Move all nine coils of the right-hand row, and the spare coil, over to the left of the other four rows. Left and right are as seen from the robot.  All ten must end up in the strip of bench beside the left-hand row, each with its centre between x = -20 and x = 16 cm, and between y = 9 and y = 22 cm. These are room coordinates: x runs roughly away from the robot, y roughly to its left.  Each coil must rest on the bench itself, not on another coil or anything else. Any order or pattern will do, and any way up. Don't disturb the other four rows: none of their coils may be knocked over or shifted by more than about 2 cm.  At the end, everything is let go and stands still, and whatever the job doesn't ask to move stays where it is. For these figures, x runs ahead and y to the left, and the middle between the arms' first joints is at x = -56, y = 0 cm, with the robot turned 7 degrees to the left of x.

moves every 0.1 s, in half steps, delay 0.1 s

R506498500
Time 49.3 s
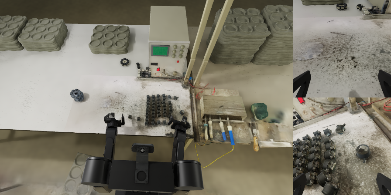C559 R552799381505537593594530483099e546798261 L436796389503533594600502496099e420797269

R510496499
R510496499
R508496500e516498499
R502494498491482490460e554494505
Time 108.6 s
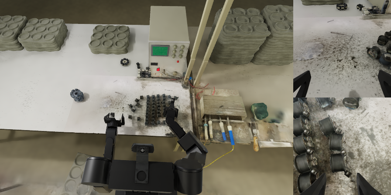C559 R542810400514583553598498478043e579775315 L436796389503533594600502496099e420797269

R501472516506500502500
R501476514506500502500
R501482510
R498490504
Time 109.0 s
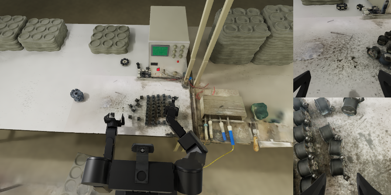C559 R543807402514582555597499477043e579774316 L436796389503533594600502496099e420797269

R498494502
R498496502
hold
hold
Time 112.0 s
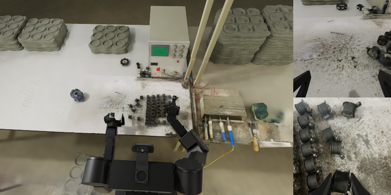C559 R543803401512584553597501477025e581773317 L436796389503533594600502496099e420797269

R510478505506498498490
R506480506
R500486504
R500494502
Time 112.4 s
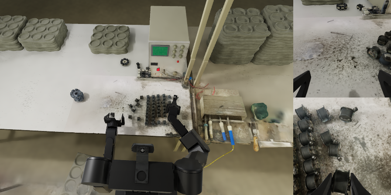C559 R544800402512582555597501477025e582772317 L436796389503533594600502496099e420797269

hold
hold
hold
hold
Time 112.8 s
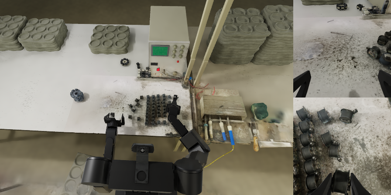C559 R544800402512582556597500478025e582772317 L436796389503533594600502496099e420797269

hold
R480498499500498500490
R460496500500496500490
R418492500502488500490
R380488500502484502490
R348490498500480504490
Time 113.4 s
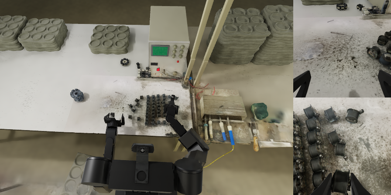C559 R535799402511582556598498483025e577772320 L436796389503533594600502496099e420797269

R344488500500478504490
R352492500500480502490
R358500499498482500490
R360508497498482500490
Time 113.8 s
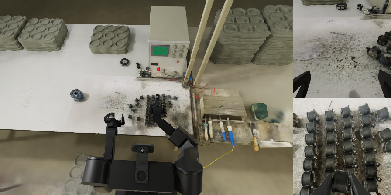C559 R507797401501582558600500498025e562772328 L436796389503533594600502496099e420797269

R364508499498482500490
R380518500498486500490e415492524
R394528503498488500490
R434552509496494498490
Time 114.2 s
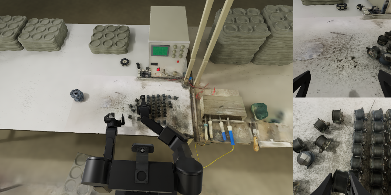C559 R484798402494581559600501509025e547772332 L436796389503533594600502496099e420797269

R463570512
R489572511494504498490
R494572502492504498490
R492552498492502500490
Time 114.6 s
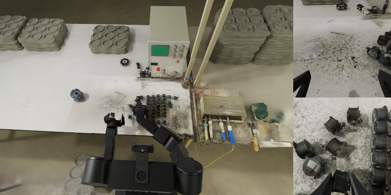C559 R480809405495580559599499511025e541773332 L436796389503533594600502496099e420797269

R490538497494502500490
R494526498
R500528498494502502490e498498502
R500522496494502502490e500498502
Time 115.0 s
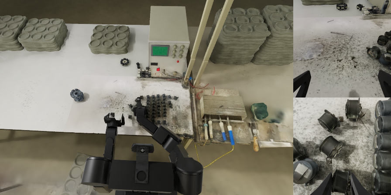C559 R479812407493581559599501510025e540773331 L436796389503533594600502496099e420797269

R504520494
R504518494
R504518494
R504518494
R504518494
R504518494
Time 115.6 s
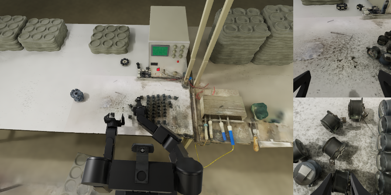C559 R479812407493581559599501510025e540773332 L436796389503533594600502496099e420797269

R502518494
R504518494
R506518494
R506518494
R504516494
R504516494
R508516494496502498517
R512516495496502498517
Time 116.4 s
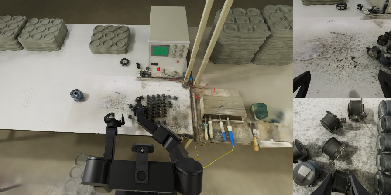C559 R479812407493581558599501510028e540773332 L436796389503533594600502496099e420797269

R510514495498500498514
hold
R502478504
R504468504
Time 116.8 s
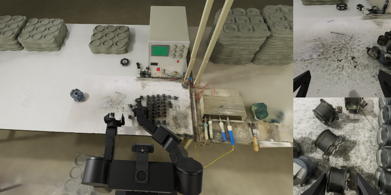C559 R481816405495583556600499509041e540773331 L436796389503533594600502496099e420797269

R504444508
R499424510506498504500
R507394518510500505500
R519378519510500505500
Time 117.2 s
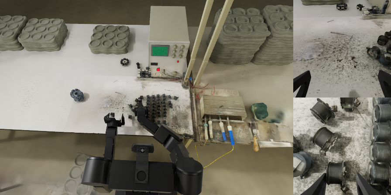C559 R483809404497585553600499508041e545771333 L436796389503533594600502496099e420797269

R573408516510502503500e581468518
R619440514510506501500e610482496
R653474506506510502500
R648484500504510504500
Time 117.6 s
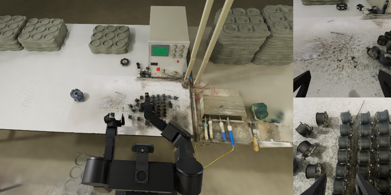C559 R504799406501584555600497503041e560767333 L436796389503533594600502496099e420797269

R636484497504508504500
R636480501506508504500
R632482503506510504500
R628488503504510504500
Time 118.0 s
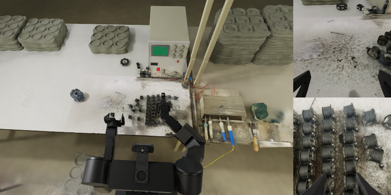C559 R532801406504584554600498496041e578767325 L436796389503533594600502496099e420797269

R581510512504506504500
R545528522506504502500
R509536518
R495530512
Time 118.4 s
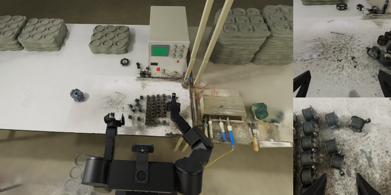C559 R546807408507583555600496492041e586766320 L436796389503533594600502496099e420797269

R479506511502498506500
R478492509502498506500
R484486507502498506500
R484486507504498506500
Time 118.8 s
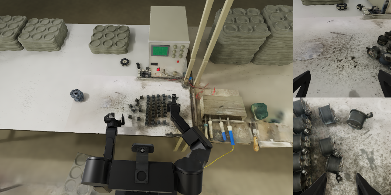C559 R546810409507584554600497493041e584767320 L436796389503533594600502496099e420797269

R484484507504500504500
R484484505
R484486505
R490486507
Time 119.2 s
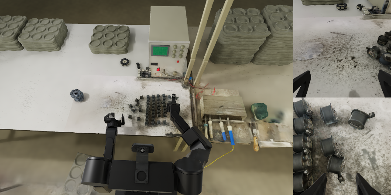C559 R545809409506584555600498492041e584767320 L436796389503533594600502496099e420797269

R492488504
R494492502
R494494502
R498496502
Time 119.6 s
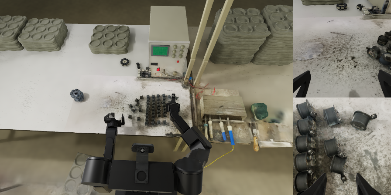C559 R544809409505583555600499493041e584767321 L436796389503533594600502496099e420797269

hold
hold
hold
hold
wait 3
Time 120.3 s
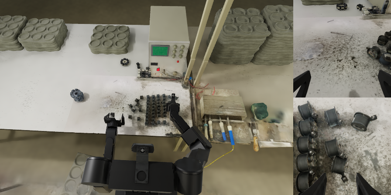C559 R544808410505583555600499493041e583767321 L436796389503533594600502496099e420797269

hold
R496506508502498502500
R495514516504498502500
R499530516
R507544510
R512540505
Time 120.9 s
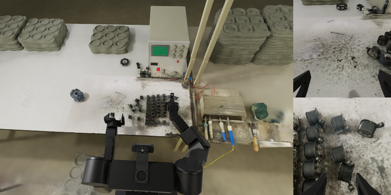C559 R542810413503581559600500495041e582768321 L436796389503533594600502496099e420797269

R512534503
R510526501
R512520497
R510514497498502500470
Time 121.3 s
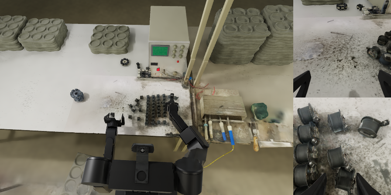C559 R542813414504581558600500494041e580769322 L436796389503533594600502496099e420797269

R510514497498502500470
R510516495496502500482
R510516493496502500485
R508514496496502500485
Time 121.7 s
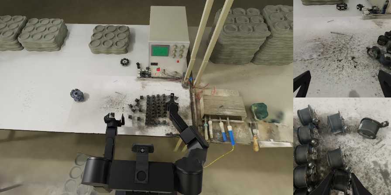C559 R542813414503581559600500494027e580769322 L436796389503533594600502496099e420797269

R508512496496500500485
R514500493
R521488487
R515456483
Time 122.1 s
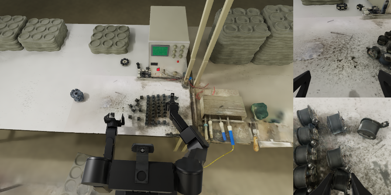C559 R543813414502582557600501494027e582768322 L436796389503533594600502496099e420797269

R515426479
R503418490508496498490
R496424498510496497490
R496448502508496500490
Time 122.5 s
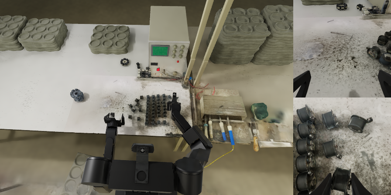C559 R545804410504584554600501492027e585766321 L436796389503533594600502496099e420797269

R498468504508496500490
R504482502506498498490
R504484500
R502484500
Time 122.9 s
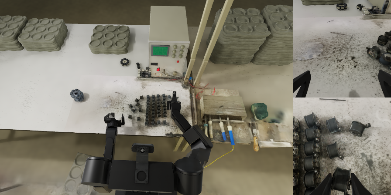C559 R544802410503583556600501493027e585765321 L436796389503533594600502496099e420797269

R502484500
R502488500
R500492500
R500494500
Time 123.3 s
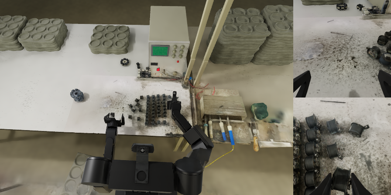C559 R545801410503582557600501494027e586765321 L436796389503533594600502496099e420797269

hold
hold
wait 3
R482498493500494500490
R461498484500488500490
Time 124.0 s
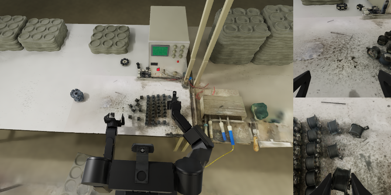C559 R544800410503582558600500495027e586765321 L436796389503533594600502496099e420797269

R420496464500474500490
R389496448500464502490
R363496437498458502490
R356500431498458502490
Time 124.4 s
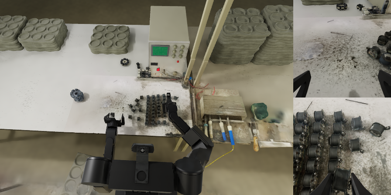C559 R529798403494582558599498514027e584766322 L436796389503533594600502496099e420797269

R342498432498456504490
R340498430498454506490
R346500432498456504490e436528511
R350500432498458504490e431526514
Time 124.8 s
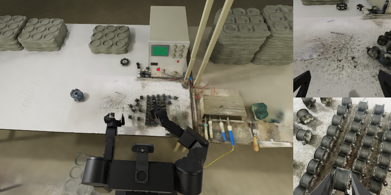C559 R506797393479582554592498539027e578768324 L436796389503533594600502496099e420797269

R348502430496458506490
R354506427496458504490
R369510439496462502490
R377516450498464502490
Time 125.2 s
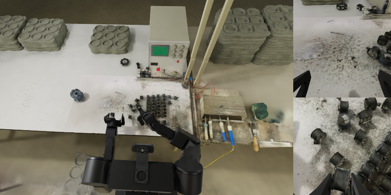C559 R477798378463582544575499566027e566771328 L436796389503533594600502496099e420797269

R413540476498480502490
R444564495496496500490
R470574504494502498490
R476574497492500498490
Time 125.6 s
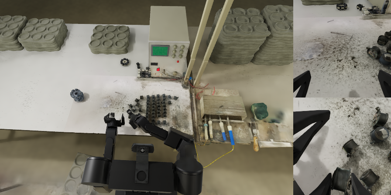C559 R466803377458580542569498572027e558772330 L436796389503533594600502496099e420797269

R482556497494500498490
R484540497494500498490
R488530495
R494526496e491514486
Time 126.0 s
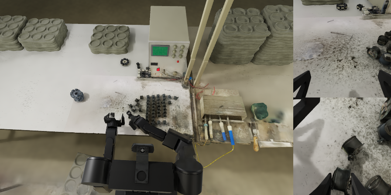C559 R465812379459581542569498572027e556774328 L436796389503533594600502496099e420797269

R496522492e493514486
R496518494494504502490
R494514494
R494514492
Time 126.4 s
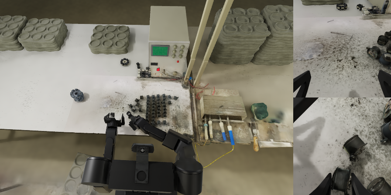C559 R465813378458581541568498573027e556775328 L436796389503533594600502496099e420797269

R494514492
R494514492
R494514492
R496512494
R498512494
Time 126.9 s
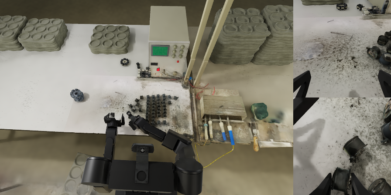C559 R464813379458581541569500572027e555775327 L436796389503533594600502496099e420797269

R500512494
R502512494
R502512494
R502512494
R502512494
R502512494
R502512494
R502512494
R502510494
R506512496498500498517
R510512497498500498517
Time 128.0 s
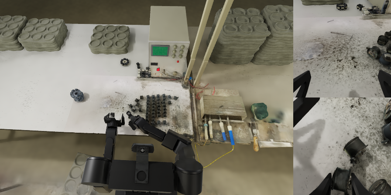C559 R464813379458581541569500572029e555775327 L436796389503533594600502496099e420797269

R510510497498500498514
R502488504
R500470508
R503458510506498502500
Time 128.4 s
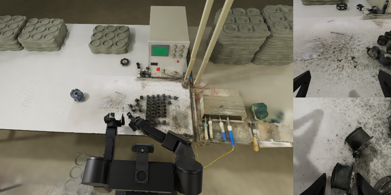C559 R465817377460583538570501572042e555776326 L436796389503533594600502496099e420797269

R501438512506498504500
R499416514508498506500
R509394522508500506500
R521380527508504506500
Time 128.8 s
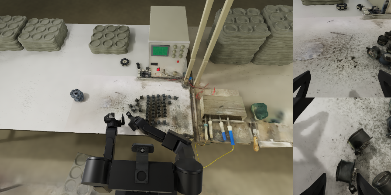C559 R465810375461585536569502572042e557774327 L436796389503533594600502496099e420797269

R569402551510514505500
R610430566510522505500
R644466573508530502500
R644474573508530500500
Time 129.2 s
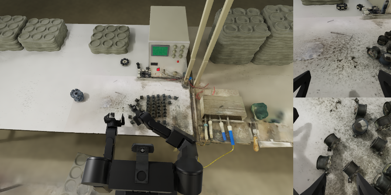C559 R483800385466584543579501561042e566771328 L436796389503533594600502496099e420797269

R632472565506528502500
R630472565506528502500e563484479
R638476569506530500500e559484479
R642486569504532500500
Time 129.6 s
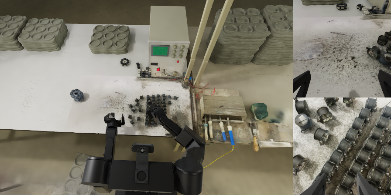C559 R507799397474583549589501545042e578768324 L436796389503533594600502496099e420797269

R644490567504530500500
R646488569504530498500
R636488569504530498500
R624486570506528498500
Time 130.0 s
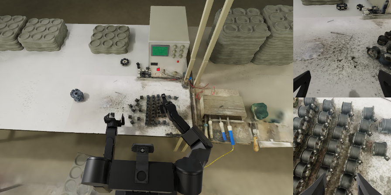C559 R532802407485584552596501526042e585766321 L436796389503533594600502496099e420797269

R579500562506516500500
R545518554506508500500
R518520537502506500500
R497510526
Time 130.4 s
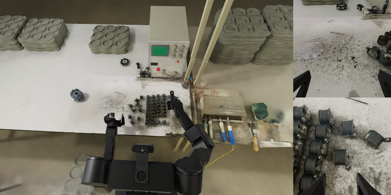C559 R545810415492584553599499517042e587764322 L436796389503533594600502496099e420797269

R479484523506498502500
R485470521508496502500
R493466518508498502500
R495466518508498500500e496498506
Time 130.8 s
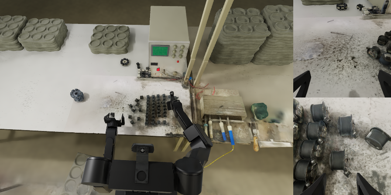C559 R543812416490584553598500518042e585765323 L436796389503533594600502496099e420797269

R495466518508498500500
R491470516506500504500
R491476511
R492480508
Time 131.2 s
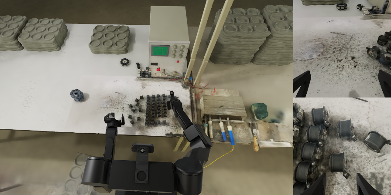C559 R543810417491584554598499518042e585765323 L436796389503533594600502496099e420797269

R494484506
R494490504
R496494502
R498496500
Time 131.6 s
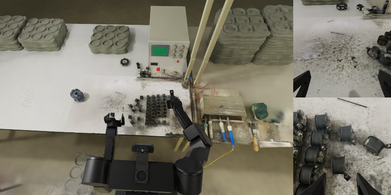C559 R542808418490583555598500518042e584764323 L436796389503533594600502496099e420797269

hold
hold
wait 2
R500510508502500500505
R499520516502500500505
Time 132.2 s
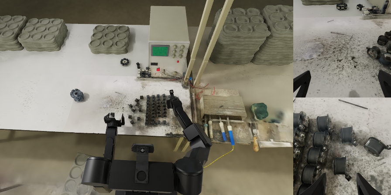C559 R541807418490582557598500519044e584765324 L436796389503533594600502496099e420797269

R501534514
R503540512
R506538508
R506532506
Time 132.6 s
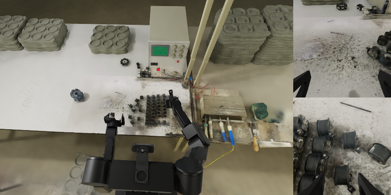C559 R541812421489581557598500518046e582765325 L436796389503533594600502496099e420797269

R506520504
R506514502
R506510502498500500465
R504510500498500500465
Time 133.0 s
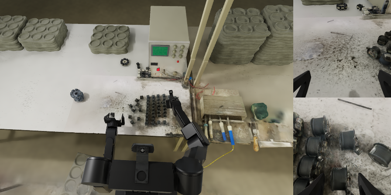C559 R541814422489581557598500519034e581765325 L436796389503533594600502496099e420797269

R506510500498500498478
R504510500498500498485
R506510500498502498485
R504508498498500500485
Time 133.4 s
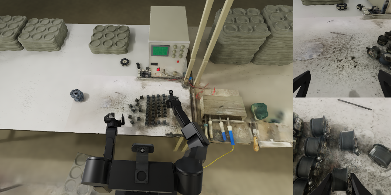C559 R542814422489581557598500518027e581765325 L436796389503533594600502496099e420797269

R506496494
R516484493
R517452489
R519424485
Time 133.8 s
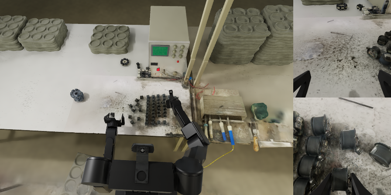C559 R541812420489584554598501519027e582764325 L436796389503533594600502496099e420797269

R516420491506500500490
R512430497508500500490
R508454502506500500490
R512472501
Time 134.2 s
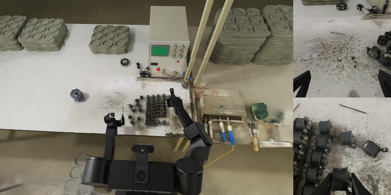C559 R541803418489583555598500520027e585763324 L436796389503533594600502496099e420797269

R516484503
R516486503
R516486501
R516486501
R512488501
